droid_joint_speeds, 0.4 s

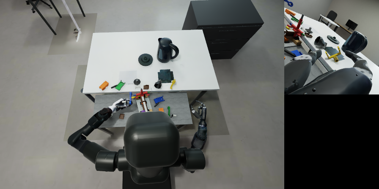R joints 9 -13 -33 -16 9 -10 14, 355 -360 156, 75 66 -2, 57 -64 51, 45, tips -1 95 168, -4 160 182, -10 98 117, -31 99 119, -48 100 120. L joints -29 53 -42 -18 -67 25 9, 391 125 122, -15 -99 0, 91 -14 -40, 30, tips -7 110 158, -6 166 167, 8 110 110, 33 113 109, 41 114 111. Camera 40 24 1092, 40 1 -92, -2 -100 -2

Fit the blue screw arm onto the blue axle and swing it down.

[0.00, 0.00, 0.00, 0.00, 0.00, 0.00, 0.00, 0.44, 0.000, 0.000, 0.000, 0.000, 0.000, 0.000, 0.000, 0.000, 0.000, 0.000, 0.000, 0.000, 0.000, 0.000, 0.000, -0.35, 0.00, -0.54, 0.15, -0.80, 0.00, 0.48, 1.00, 0.000, 0.000, 0.000, 0.000, 0.000, 0.000, 0.000, 0.000, 0.000, 0.000, 0.000, 0.000, 0.000, 0.000, 0.000]
